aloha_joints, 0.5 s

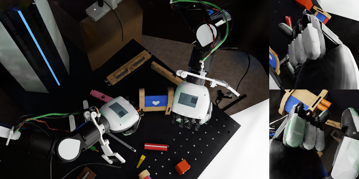R joints -23 -76 86 -85 50 -2, 433 -33 71, -41 27 -87, -24 -95 -19, 24, tips 38 97 70, 39 47 74, 24 75 5, 40 72 -8, 55 70 -20. L joints 9 -82 108 117 -46 -20, 576 116 119, -10 3 -99, 37 -92 -6, 24, tips 17 -98 81, 18 -47 82, 14 -73 18, 31 -73 7, 48 -74 -3. Camera 647 -201 913, -28 30 -91, 73 68 0
[0.162, -1.428, 1.882, 2.050, -0.811, -0.344, 0.25, 0.017, -0.098, 0.081, 0.018, -0.047, 0.082, 0.014, -0.073, 0.018, 0.031, -0.073, 0.007, 0.048, -0.074, -0.003, -0.409, -1.321, 1.502, -1.484, 0.875, -0.042, 0.25, 0.038, 0.097, 0.070, 0.039, 0.047, 0.074, 0.024, 0.075, 0.005, 0.040, 0.072, -0.008, 0.055, 0.070, -0.020]

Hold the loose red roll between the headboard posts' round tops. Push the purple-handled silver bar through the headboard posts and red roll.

[0.239, -1.605, 1.987, 1.930, -0.642, -0.459, 0.31, 0.017, -0.097, 0.081, 0.018, -0.048, 0.081, 0.014, -0.073, 0.018, 0.031, -0.073, 0.007, 0.048, -0.074, -0.003, -0.438, -1.205, 1.319, -1.547, 0.827, -0.250, 0.33, 0.038, 0.096, 0.070, 0.039, 0.048, 0.074, 0.024, 0.075, 0.005, 0.040, 0.072, -0.008, 0.055, 0.070, -0.020]
